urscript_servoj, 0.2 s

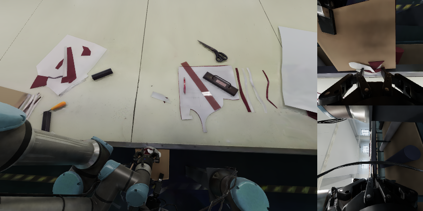R joints 192 -42 112 -70 -151 90, 30 -17 -6, 96 -29 0, 0 -1 -100, 5. L joints -25 -95 156 -137 -60 -117, 161 64 6, 54 -2 -84, 3 100 0, 61. Camera 122 -10 794, 39 3 -92, 4 -100 -1
servoj([3.3576, -0.7335, 1.9522, -1.2173, -2.6299, 1.5685]) # right
rq_move(242) # right
servoj([-0.4339, -1.6594, 2.7289, -2.3992, -1.0516, -2.0341]) # left
rq_move(78) # left

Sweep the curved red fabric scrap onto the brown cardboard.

rq_move(255) # right
servoj([-0.4289, -1.6582, 2.7260, -2.3966, -1.0555, -2.0290]) # left
rq_move(79) # left
